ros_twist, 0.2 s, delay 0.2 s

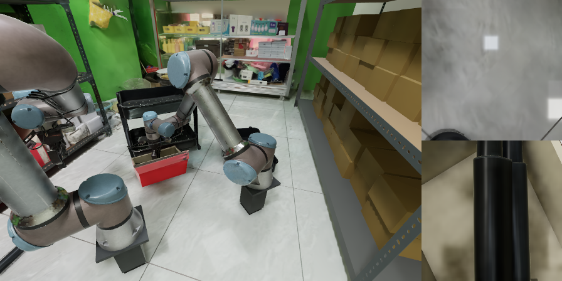R 483 73 104, 0 0 -100, 91 -41 0, 42. L 360 476 321, 0 -1 -100, -100 0 0, 87. Camera -499 191 835, 76 -38 -53, -44 -90 0

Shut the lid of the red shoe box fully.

right_twist: {linear: {x: 0.001, y: 0.002, z: 0.050}, angular: {x: 0.00, y: 0.00, z: 0.00}}
right_gripper: {position: 0.042}
left_twist: {linear: {x: 0.000, y: 0.000, z: 0.000}, angular: {x: 0.00, y: 0.00, z: 0.00}}
left_gripper: {position: 0.088}
